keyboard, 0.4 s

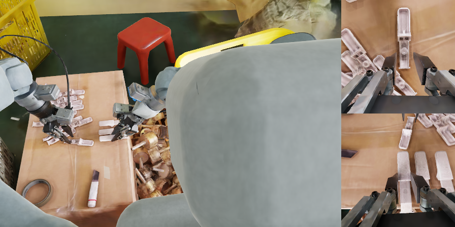R -196 821 556, -67 73 -13, -20 0 98, 21. L -343 821 550, 26 97 -2, -10 1 -99, 27. Camera 845, 0 78 63, 100 0 0

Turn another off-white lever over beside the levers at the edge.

R> f5 z13 L> d1 f9 x27
